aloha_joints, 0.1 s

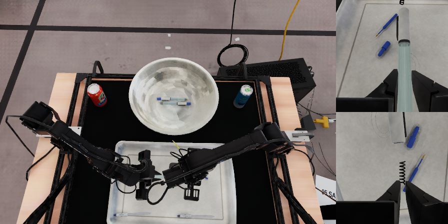R joints 22 124 113 -80 1 27, -148 -75 113, 3 -1 -100, 100 -9 3, 5. L joints -29 97 48 7 -23 -18, -148 52 88, 1 -79 -61, -100 0 -1, 13. Camera -307 12 1024, 43 1 -90, 2 -100 0
[-0.502, 1.691, 0.843, 0.124, -0.397, -0.321, 0.17, 0.377, 2.161, 1.966, -1.402, 0.023, 0.468, 0.07]

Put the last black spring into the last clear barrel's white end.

[-0.502, 1.691, 0.843, 0.124, -0.397, -0.321, 0.00, 0.362, 2.212, 2.067, -1.456, 0.007, 0.377, 0.00]
